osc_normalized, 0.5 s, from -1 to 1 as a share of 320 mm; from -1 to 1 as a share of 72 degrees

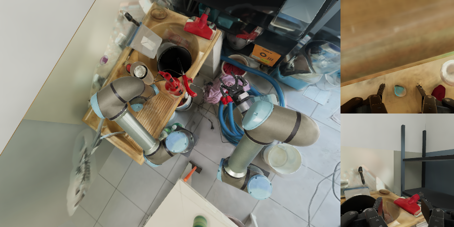R 443 151 427, 57 82 0, 82 -57 0, 65. L 138 703 22, 1 -5 -100, -94 34 -3, 51. Camera 108 74 1407, 1 26 -97, 45 -86 -23

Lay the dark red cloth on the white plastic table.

[0.000, 0.000, 0.000, 0.000, 0.000, 0.000, -0.46, 0.001, -0.001, 0.064, 0.000, 0.000, 0.000, -0.32]
